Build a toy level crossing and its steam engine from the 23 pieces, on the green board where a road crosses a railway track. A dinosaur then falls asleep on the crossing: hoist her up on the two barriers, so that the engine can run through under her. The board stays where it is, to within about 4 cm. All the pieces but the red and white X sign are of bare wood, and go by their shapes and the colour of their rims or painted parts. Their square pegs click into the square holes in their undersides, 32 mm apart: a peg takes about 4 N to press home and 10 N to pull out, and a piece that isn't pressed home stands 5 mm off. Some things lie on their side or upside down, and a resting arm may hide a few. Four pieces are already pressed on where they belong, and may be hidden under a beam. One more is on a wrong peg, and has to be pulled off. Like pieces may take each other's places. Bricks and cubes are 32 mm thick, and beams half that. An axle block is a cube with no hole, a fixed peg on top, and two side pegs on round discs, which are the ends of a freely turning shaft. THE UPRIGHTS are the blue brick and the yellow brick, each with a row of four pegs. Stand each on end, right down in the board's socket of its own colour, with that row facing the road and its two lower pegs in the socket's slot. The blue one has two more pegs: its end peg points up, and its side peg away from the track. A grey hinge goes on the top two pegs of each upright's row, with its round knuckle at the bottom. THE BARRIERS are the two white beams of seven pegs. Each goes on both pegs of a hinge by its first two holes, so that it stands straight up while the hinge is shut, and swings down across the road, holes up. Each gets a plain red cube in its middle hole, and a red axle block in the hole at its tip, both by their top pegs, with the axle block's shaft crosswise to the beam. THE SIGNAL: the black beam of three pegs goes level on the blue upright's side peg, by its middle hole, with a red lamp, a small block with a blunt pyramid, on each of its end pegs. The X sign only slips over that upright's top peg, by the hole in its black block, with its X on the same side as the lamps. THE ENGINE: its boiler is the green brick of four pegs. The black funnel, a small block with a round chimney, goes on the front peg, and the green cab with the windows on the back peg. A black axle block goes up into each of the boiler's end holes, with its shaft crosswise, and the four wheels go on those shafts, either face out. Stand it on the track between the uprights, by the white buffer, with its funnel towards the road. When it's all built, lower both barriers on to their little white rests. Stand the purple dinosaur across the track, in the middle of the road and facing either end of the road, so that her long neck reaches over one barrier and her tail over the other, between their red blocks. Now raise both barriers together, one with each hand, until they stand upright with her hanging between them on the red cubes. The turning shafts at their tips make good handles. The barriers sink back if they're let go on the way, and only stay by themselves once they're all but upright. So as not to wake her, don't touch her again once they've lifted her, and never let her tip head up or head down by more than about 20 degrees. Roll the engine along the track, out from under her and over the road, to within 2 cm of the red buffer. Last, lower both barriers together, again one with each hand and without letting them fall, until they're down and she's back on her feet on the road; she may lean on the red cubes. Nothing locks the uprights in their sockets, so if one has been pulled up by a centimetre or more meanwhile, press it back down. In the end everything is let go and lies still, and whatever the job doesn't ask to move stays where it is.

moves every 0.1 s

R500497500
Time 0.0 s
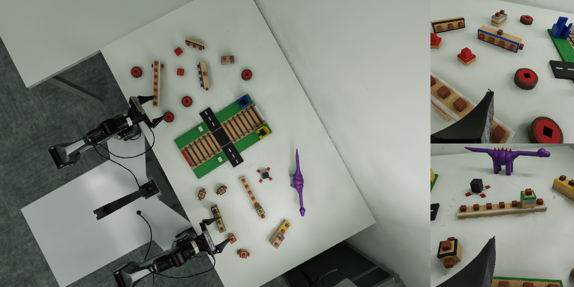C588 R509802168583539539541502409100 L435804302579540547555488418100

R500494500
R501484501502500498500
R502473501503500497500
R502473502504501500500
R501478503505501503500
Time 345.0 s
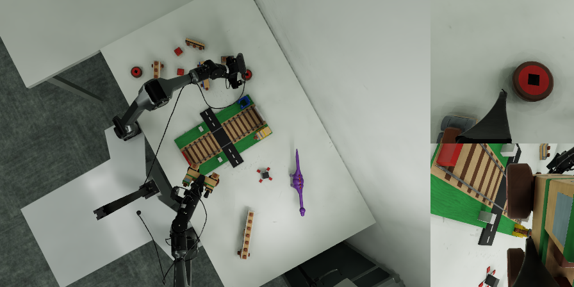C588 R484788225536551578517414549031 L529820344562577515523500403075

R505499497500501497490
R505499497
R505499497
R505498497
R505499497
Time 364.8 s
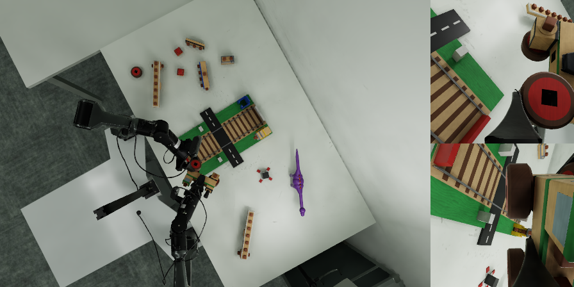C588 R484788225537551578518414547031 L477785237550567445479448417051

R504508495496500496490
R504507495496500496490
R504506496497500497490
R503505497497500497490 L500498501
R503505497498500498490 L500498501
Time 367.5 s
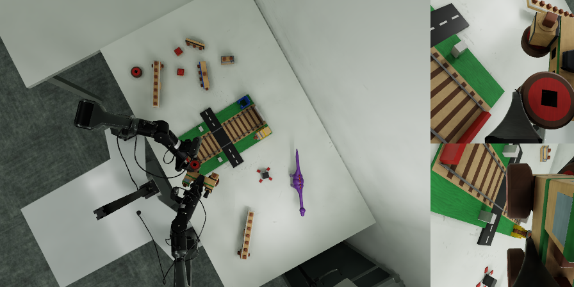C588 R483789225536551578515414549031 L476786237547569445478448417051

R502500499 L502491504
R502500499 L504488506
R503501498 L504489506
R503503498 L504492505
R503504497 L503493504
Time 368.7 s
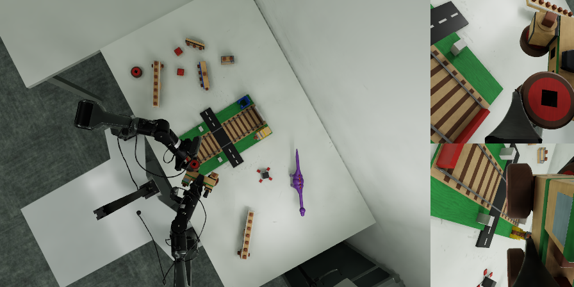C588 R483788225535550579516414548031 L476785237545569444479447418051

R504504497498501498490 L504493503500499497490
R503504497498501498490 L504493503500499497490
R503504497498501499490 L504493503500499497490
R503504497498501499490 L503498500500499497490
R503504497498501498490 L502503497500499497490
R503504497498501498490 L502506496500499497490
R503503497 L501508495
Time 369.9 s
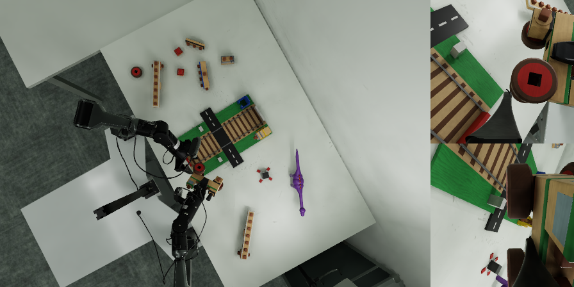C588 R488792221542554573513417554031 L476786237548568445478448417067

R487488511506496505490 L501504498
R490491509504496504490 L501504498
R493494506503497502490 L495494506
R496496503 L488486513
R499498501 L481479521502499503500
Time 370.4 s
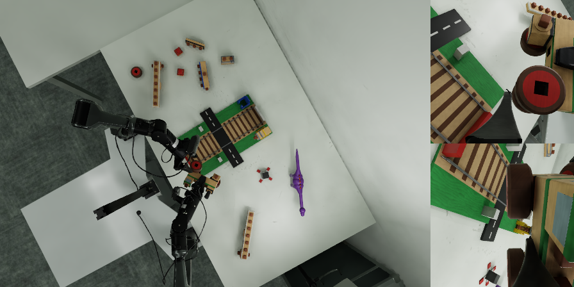C588 R485790224538552576516415551031 L475784239550567446478449417067

L477478528505499505500
L478488534511496507500
L480498540516493508500
L487503530512494507500
L490505532513492506500
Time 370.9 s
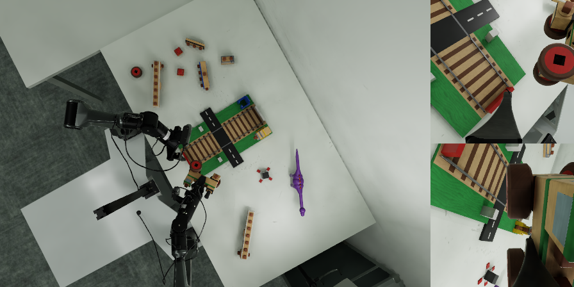C588 R485790224538552577515415550031 L468781252547578459486461409067

L491506536514491505500
L493504531512491504500
R500491501499499498490 L493505536513490504500
R500483502499498495490 L493505539514489504500
R500483502498498495490 L493503535512490503500
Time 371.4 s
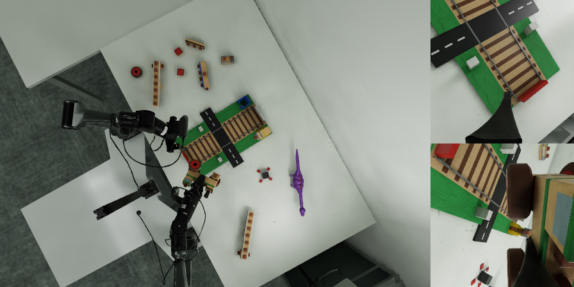C588 R484786225537550578511414550031 L465783265547586480499478403067

R499488502496496492490 L494503538512489502500
R498493503494494489490 L494503541513489501500
R497495503494493488490 L494504540512489501500
R496498505493492486490 L491507542512490501500
R495501506492491485490 L489509543511491501500
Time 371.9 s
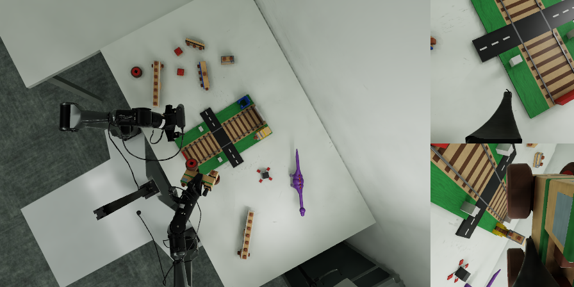C588 R482782227536549580494416554031 L463785280548588500512493401067

R496503505492493488490 L491507533508493501500
R494503508492492485490 L494504523505496501500
R492504510492490483490 L497501517503498500500
R488505514491488481490 L497497523503497501500
R486504517491487480490 L497494529503495503500
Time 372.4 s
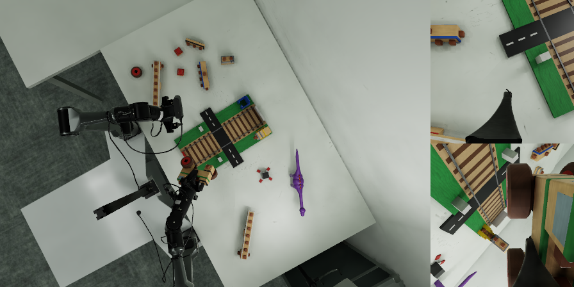C588 R478782231534549581469425558031 L460786290546588509518500402067

R486503518493491484490 L494496536502493505500
R487502517495494488490 L491501540502491507500
R488502515496497491490 L489507541501491508500
R494502509497499494490 L486510540500491508508
R499502504498500495490 L484512539499492508508
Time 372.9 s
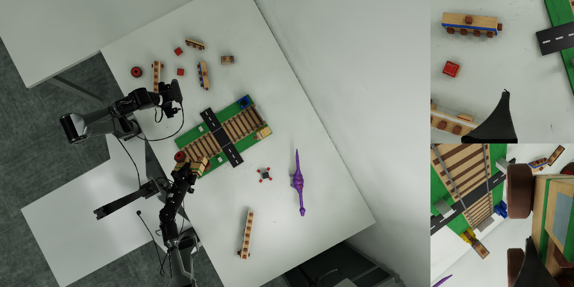C588 R472782237532548582456432558031 L456787307539591517530505405072

R502503501498501496490 L482513539499492508505
R503503500498501497490 L488509526499495506500
R503503500498501498490 L486510525499494506500
R503504499498501498490 L482511527498493506500
R503503499 L478514533498492506500
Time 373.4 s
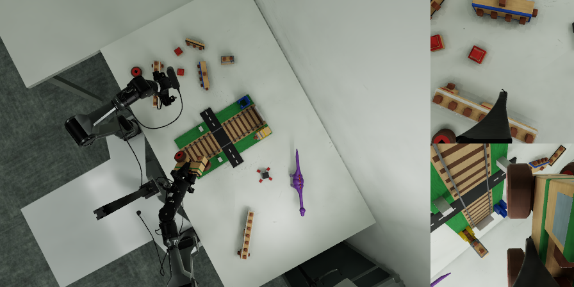C588 R472782237533548581454433558031 L450791320530593520539507408075

R502503499 L484511523498495505500
R501502499 L482512522497495504500
L478514524497493504500
L473516529496492505500
L481513520497495504500
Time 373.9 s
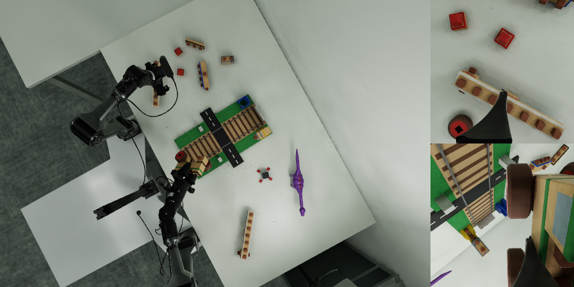C588 R473782237534548581454434559031 L441795330523595520546508412075

L479514519497495504500
L475515520496493503500
L469519524496492504500
L478515517497494503500
L476516515497495502500
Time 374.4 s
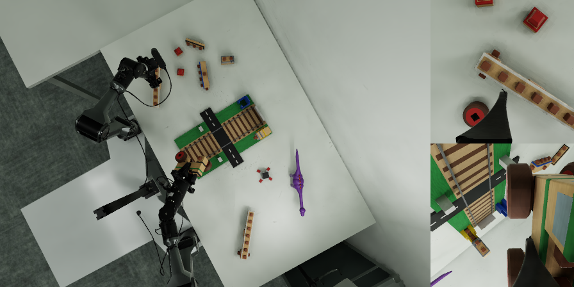C588 R473782237534549580454434559031 L431800338518597519553507416075

L472517515496494502500
L465520518495492502500
L476516512496494502500
L475516510496494501500
L471518509496494501500
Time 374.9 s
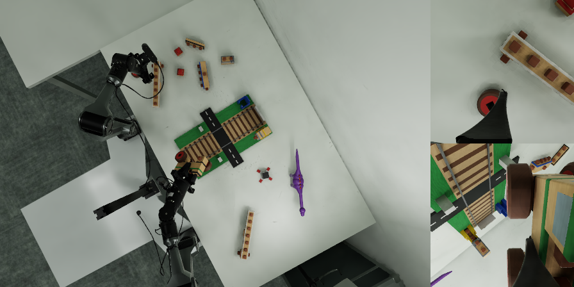C588 R473782237534549580454434559031 L420805343514598517560505420075

L463522511495493501500
L474517507496495501500
L475518505496495501500
L475519503496494500500
L474520503496494500500
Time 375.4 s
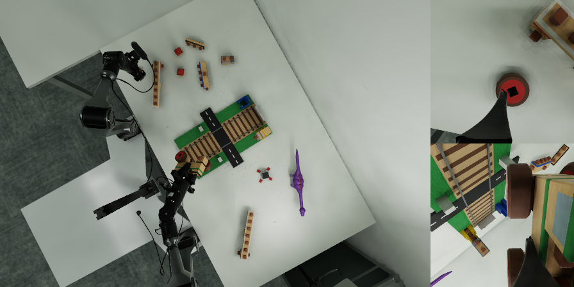C588 R473782237534549580454434559031 L408812346512598514566503425075

L478518502496495500500
L483514501497496500500
L488514500497497500500
L491514499497497500500
L493514499497498499500
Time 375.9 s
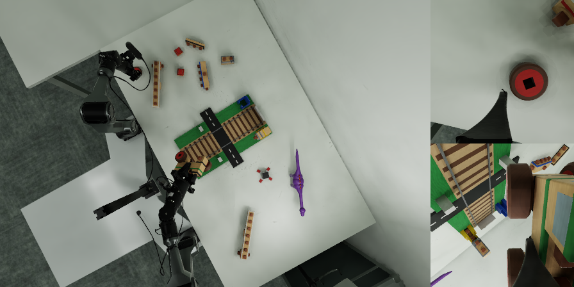C588 R473782237534549580454434559031 L402816347511599513569502428075

L494512499498498499500
L494512499
L494511499498498500500
L494512498497498500500
L496509498497498500500
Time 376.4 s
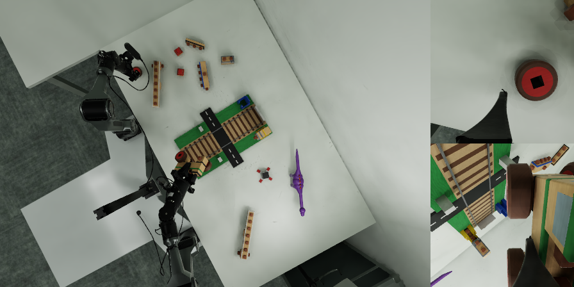C588 R473782237534549580454434559031 L400819347511599512570501429075

L498507498
L499505498
L499505498
L499505498
L499504498
L499503498
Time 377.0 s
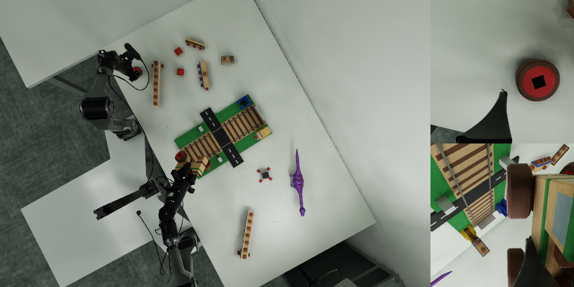C588 R473783237534549580454434559031 L399820347511599511571500429075

L499502498
L499501499
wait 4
L501500500
L502501500
L503505501501500499500
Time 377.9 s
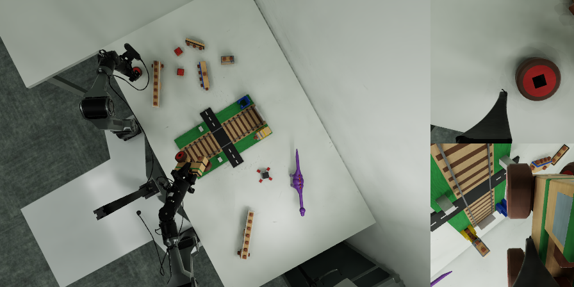C588 R473783237534549580454434559031 L399821347511599510571500430075

L504510502
L505516504502501498500
L506520505502501498500
L506520505502502498500
L505517505
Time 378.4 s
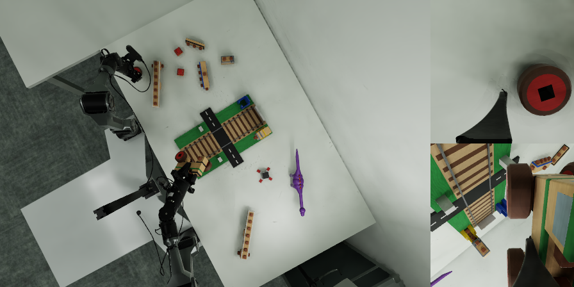C588 R473783237534549580454434559031 L400828347512599511572499430075

L505514504
L504511504
L504507503
L503504502
L503501501
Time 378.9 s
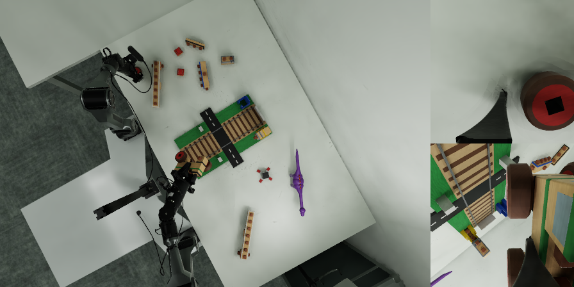C588 R473783237534549580454434559031 L401831348513599511571499430075

L503501501
L503501501501501500460
L502500501501501500460
L502500500501501500460
L501500500501500500460
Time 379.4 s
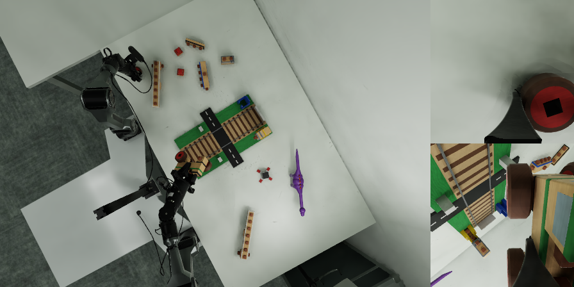C588 R473783237534549580454434559031 L401831348513598512571499430051

L501500500501500500460
L501500500501500500460
L501489500
L501478499
L508465502500499499490
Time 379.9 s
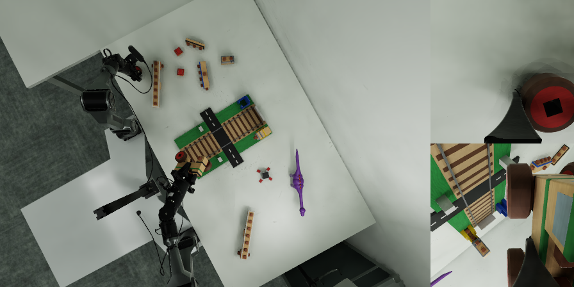C588 R473783237534549580454434559031 L402828349513598513571500429051

L516455505500499498490
L531452504501499496490
L541452501502498494490
L543460497501498494490
L541466494501498493490
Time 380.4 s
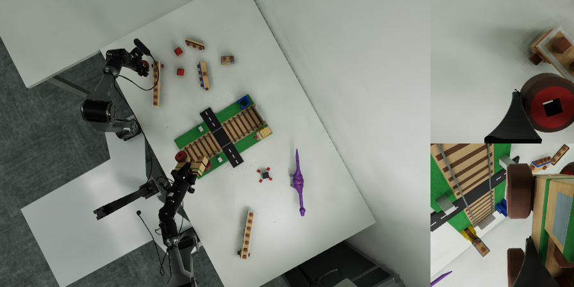C588 R473783237534549580454434559031 L416813350519597516571498429051

L538470493500498493490
L537471491500498493490
L537472489500498493490
L537472488500498493490
L537473485500498493490
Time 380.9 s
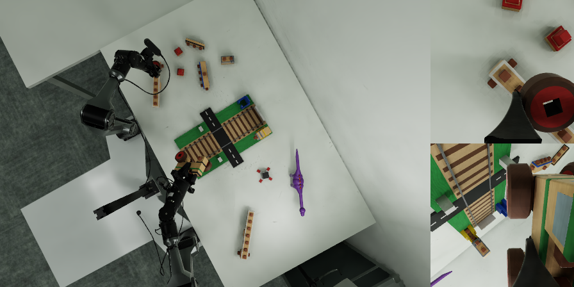C588 R473783237534549580454434559031 L432804346527595516570492430051

L536473484499498493490
L535474482499499493490
L534474480498499492490
L534474478498499492490
L533474477498499492490
